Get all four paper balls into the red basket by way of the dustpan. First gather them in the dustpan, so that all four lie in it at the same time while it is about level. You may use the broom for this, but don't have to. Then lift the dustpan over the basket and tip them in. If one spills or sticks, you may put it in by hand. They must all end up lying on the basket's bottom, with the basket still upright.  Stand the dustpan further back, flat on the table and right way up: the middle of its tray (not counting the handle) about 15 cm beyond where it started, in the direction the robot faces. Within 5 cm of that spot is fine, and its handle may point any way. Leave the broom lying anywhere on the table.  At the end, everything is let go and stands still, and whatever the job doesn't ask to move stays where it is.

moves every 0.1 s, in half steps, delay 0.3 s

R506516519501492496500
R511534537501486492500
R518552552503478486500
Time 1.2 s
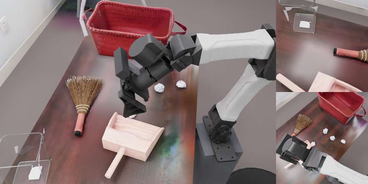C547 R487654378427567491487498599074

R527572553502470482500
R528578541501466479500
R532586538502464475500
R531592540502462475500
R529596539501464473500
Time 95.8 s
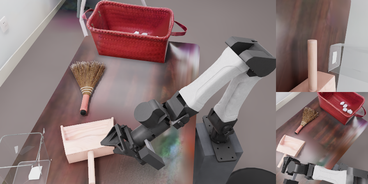C547 R476683360423554467446417491062

hold
hold
hold
hold
hold
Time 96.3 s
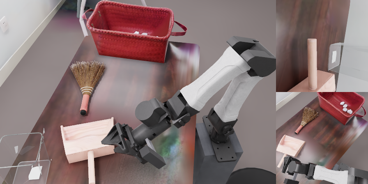C547 R476683361423554467446416492062

hold
hold
hold
hold
hold
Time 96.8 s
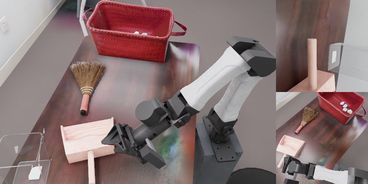C547 R476683361423554467446416491062

hold
hold
hold
hold
hold
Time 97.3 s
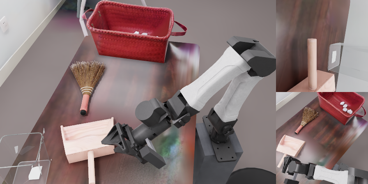C547 R476683361423554467446416491062

done
